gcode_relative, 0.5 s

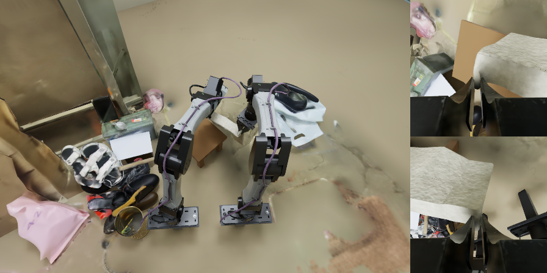R 312 -154 356, 12 0 -99, -71 -70 -8, 10. L 437 9 330, 60 -1 -80, -49 -80 -36, 9. Camera -185 35 1157, 51 -3 -86, -5 -100 1

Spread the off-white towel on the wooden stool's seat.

T1 G91 G1 X36.7 Y40.3 Z-7.7 A-0.9 B0.7 C-0.9 S0.0
T2 G91 G1 X37.3 Y37.8 Z-8.7 A0.7 B-2.1 C-0.1 S0.0
